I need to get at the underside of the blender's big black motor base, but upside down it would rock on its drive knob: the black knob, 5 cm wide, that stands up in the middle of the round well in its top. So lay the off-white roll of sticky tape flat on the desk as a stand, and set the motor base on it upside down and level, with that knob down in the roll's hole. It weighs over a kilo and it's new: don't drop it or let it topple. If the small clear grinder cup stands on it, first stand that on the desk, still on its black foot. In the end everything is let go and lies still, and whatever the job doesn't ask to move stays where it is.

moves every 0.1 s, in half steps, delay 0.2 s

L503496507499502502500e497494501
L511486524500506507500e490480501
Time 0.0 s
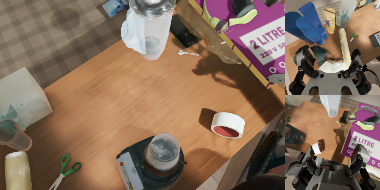C565 R587649348435560547560502580121e659618247 L392639236486557581599501516120e435654138

L524476551500514512500e479460503
L545470577499522516500e467440510
L569470600500530519500e460424517
L595480617499538521500e456412531
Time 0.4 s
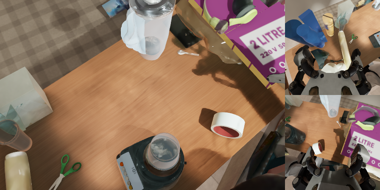C565 R587649348435560547560502580121e659618247 L395635244488556582599506510120e432649139

L622494628496546517500e453404546
L651512627496552514500e452402562
L677530620495556508500e456406579
L700548604494560501500e462414595
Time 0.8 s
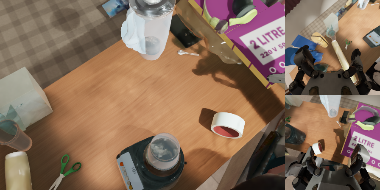C565 R587649348435560547560502580121e659618247 L416630268504554584597519483120e423632146

L712560581493560496500e470424605
L715568552492558490500e478438610
L712570526491556485500e484452612
L697568502488550482500e494466608
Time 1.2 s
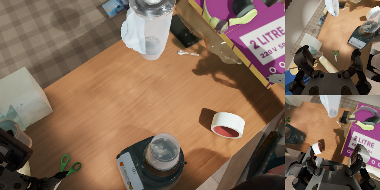C565 R587649348435560547560502580121e659618247 L456637288537555575582519446120e416615164

L673558484488544482500e499478597
L642546476489536483500e502486580
L605532475493526486500e504494560
L561522480494516491500e503498535
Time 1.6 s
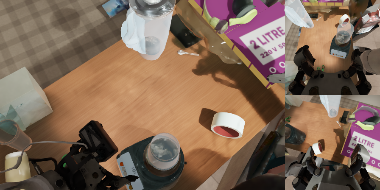C565 R587649348435560547560502580121e659618247 L493648289566552554561506421120e415608184

L525512490497506498500e502500516
L507504497
hold
hold
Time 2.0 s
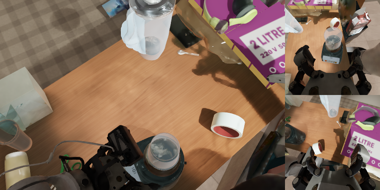C565 R587649348435560547560502580121e659618247 L504652286573550546553500415120e415608191

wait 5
L523514513
L545530527
L546532525
L541530525e520480556
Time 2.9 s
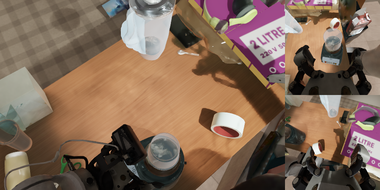C565 R587649348435560547560502580121e659618247 L507654288573550547554500416120e416607194

L544532531e526478562
L537532527
L529526521
L513514513500500500460
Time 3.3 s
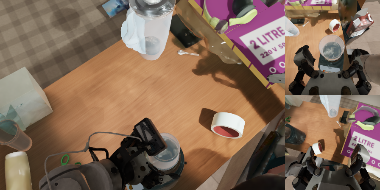C565 R587649348435560547560502580121e659618247 L516660293573550546553500415120e420605206

L503504507500500500460
L498500503500500500460
L499500502500500500460
L499500502500500500460
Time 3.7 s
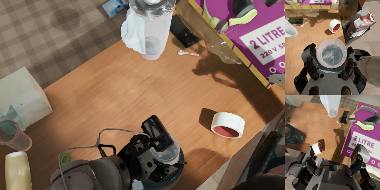C565 R587649348435560547560502580121e659618247 L519662295573550546553500415085e421605211

L499500502500500500460
L499500502500500500460
L499486502
L499470502
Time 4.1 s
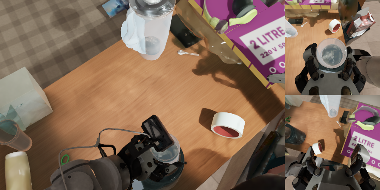C565 R587649348435560547560502580121e659618247 L519662295574550546553500415082e421605211

L501442503e510462485
L499424504e513452480
L497450505
L498480503
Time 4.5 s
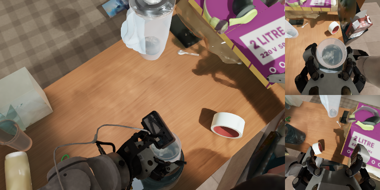C565 R587649348435560547560502580121e659618247 L519655295574550545553498415082e422601209

L499496502
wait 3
L496500509501498498490e499502502
L484506532499492497490e502504511
L467518562496484495490e505510522
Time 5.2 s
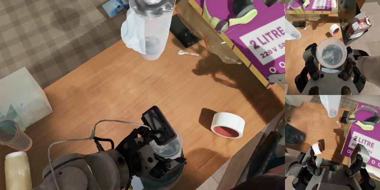C565 R587649348435560547560502580121e659618247 L519651295573550546553500415082e423598208

L448528590494478494490e508516536
L429542612493472496490e511524545
L413554625495468497490e514530552
L400566631495466497490e517534554
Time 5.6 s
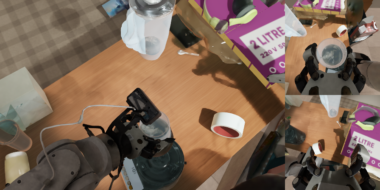C565 R587649348435560547560502580121e659618247 L511654309569549553563496422082e424601213

L390574629496464499490e520540556
L383580620497464501490e522544555
L386580609499466502490e523546553
L387578596499468504490e525546550
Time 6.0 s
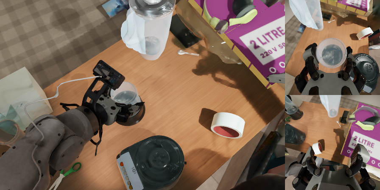C565 R587649348435560547560502580121e659618247 L491667335555549567579493440082e428607224

L397570581502472508490e526544544
L410560565502476508490e524540537
L427548550503480507490e521536530
L446534534502486504490e517528521
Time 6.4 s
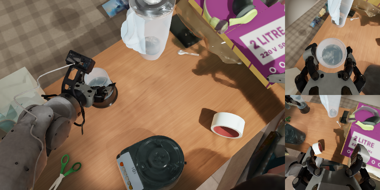C565 R587649348435560547560502580121e659618247 L469680353538550578591497458082e432616233

L471522519501492503490e510516514
L490510508e506508506
L501504503
hold
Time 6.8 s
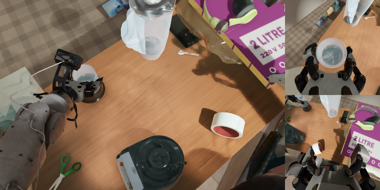C565 R587649348435560547560502580121e659618247 L459686359530550581594500466082e435620236

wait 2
L502512501
L502522501
L501526498
L501522498
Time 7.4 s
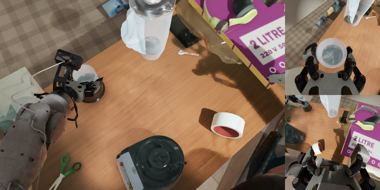C565 R587649348435560547560502580121e659618247 L459688360530550581594500466082e436621237

L500516500e514492512
L500514500e516488513
L498512499
L497510501
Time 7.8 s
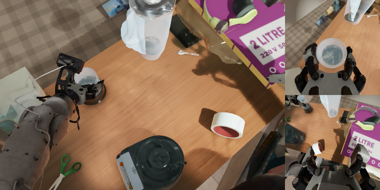C565 R587649348435560547560502580121e659618247 L460691360530550581594499466082e437622238

L500510500
L501512498
L501508498e512490508
L500504500e512488508
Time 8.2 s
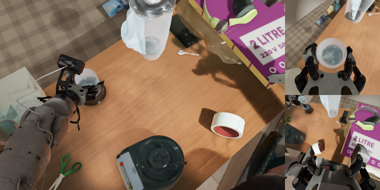C565 R587649348435560547560502580121e659618247 L459693360530550581594500466082e438622239

L499504497
hold
hold
hold
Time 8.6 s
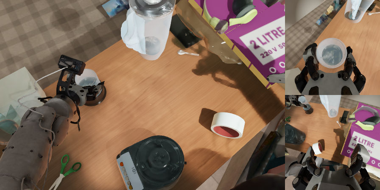C565 R587649348435560547560502580121e659618247 L459694360530550581594500466082e440621240

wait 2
L500502500500500500540
L500502500500500500540
L500502500500500500534
L500502500500500500514
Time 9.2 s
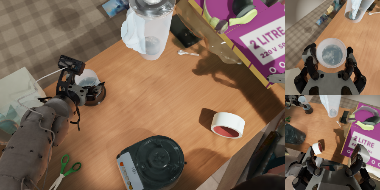C565 R587649348435560547560502580121e659618247 L459694360530550581594500466096e439621240

hold
hold
hold
hold
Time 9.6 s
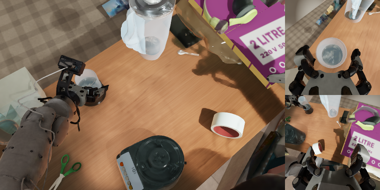C565 R587649348435560547560502580121e659618247 L459694360530550581594500466120e439620239

L489468469
L477436437
L474402438
L485392450
L495430475
L498472492
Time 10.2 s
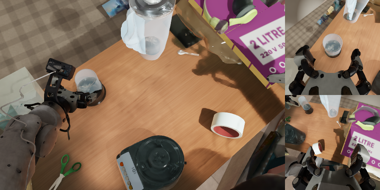C565 R587649348435560547560502580121e659618247 L455681350529550581594500466120e433610231

L505500496
hold
hold
hold
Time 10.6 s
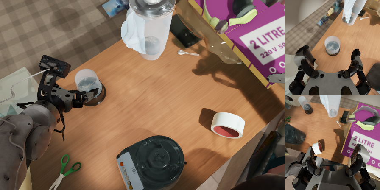C565 R587649348435560547560502580121e659618247 L455675348530550582594500466120e431605227

R502502501e500498500
R505506503494504498500e498492503
R512512508488510497500e496482507
R516518513483516496500e492472512
R518528512479518496500e490464515
R523534513473522494500e486458522
R524538511467526493500e481454528
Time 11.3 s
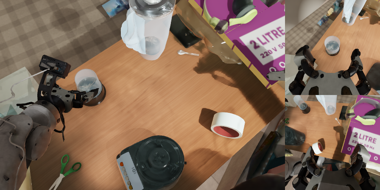C565 R589651350440565546566508574121e658614249 L455675347530550581594500466120e431605227

R522542507465526491500e477452535
R517548504461526491500e474450540
R511552498459528490500e468452549
R504556491454530489500e465454554
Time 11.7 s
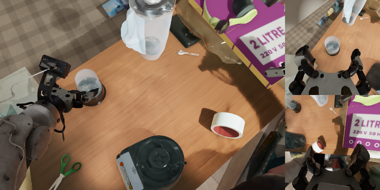C565 R593659351451578539579521558121e654605254 L455675348530550581594500466120e431605227

R496558481452528490500e462460559
R488558475452528490500e458466564
R480558468449526490500e456474567
R471556460448524492500e454482570
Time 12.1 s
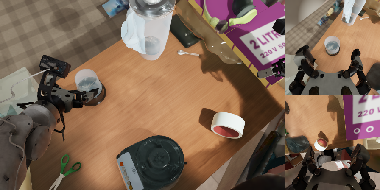C565 R593669349462590521590530530121e647597265 L455675348530550581594500466120e431605227

R465554455448524492500e455490569
R460550452448524492500e455498566
R456546450449522493500e456506564
R454542450453520495500e459512559
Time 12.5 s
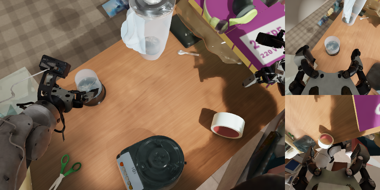C565 R587679340468595493595532501121e639594278 L455675348530550581594500466120e431605227

R455536452457518496500e463516552
R459530457460516495500e468518546
R463522462464514496500e472518539
R469518468472510499500e478516531
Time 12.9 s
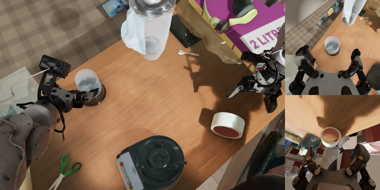C565 R577686330468589467594526477121e631596289 L455675348530550581594500466120e431605227

R476512477479508499500e484512521
R487508487487506498500e490508512
R493504496e496502507
hold
